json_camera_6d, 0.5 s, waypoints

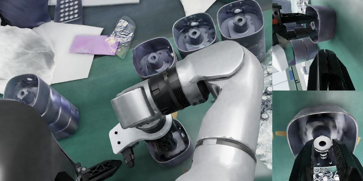R 63 98 712, 33 43 84, -28 -81 52, 23. L -36 146 694, 85 -35 40, -7 66 74, 0. Camera 702, -33 -42 -84
{"right": {"position": [0.063, 0.098, 0.712], "rotation": [-0.902, 0.408, 0.144, -0.282, -0.807, 0.519], "gripper": 0.023}, "left": {"position": [-0.036, 0.146, 0.694], "rotation": [0.523, 0.660, -0.539, -0.073, 0.665, 0.744], "gripper": 0.000}}

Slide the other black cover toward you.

{"right": {"position": [0.068, 0.097, 0.712], "rotation": [-0.901, 0.404, 0.157, -0.273, -0.810, 0.519], "gripper": 0.038}, "left": {"position": [-0.036, 0.146, 0.694], "rotation": [0.522, 0.661, -0.539, -0.073, 0.664, 0.744], "gripper": 0.000}}
